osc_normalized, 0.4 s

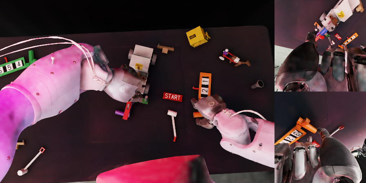R 317 -218 36, -3 0 -100, -100 4 3, 36, tips -54 -66 200, -49 -111 200, -28 -75 101, -8 -76 93, 11 -84 84. L 416 43 195, 33 -10 -94, -36 -93 -2, 72, tips -58 54 198, -57 140 198, -28 79 97, -7 80 91, 12 87 82. Camera 240 24 946, 20 -2 -98, -11 -99 0

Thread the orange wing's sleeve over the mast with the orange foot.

[-0.004, 0.002, -0.031, 0.000, 0.000, 0.000, 0.19, 0.000, 0.000, 0.000, 0.000, 0.000, 0.000, 0.000, 0.000, 0.000, 0.000, 0.000, 0.000, 0.000, 0.000, 0.000, 0.000, 0.000, 0.000, 0.000, 0.000, 0.000, -0.53, 0.000, 0.000, 0.000, 0.000, 0.000, 0.000, 0.000, 0.000, 0.000, 0.000, 0.000, 0.000, 0.000, 0.000, 0.000]
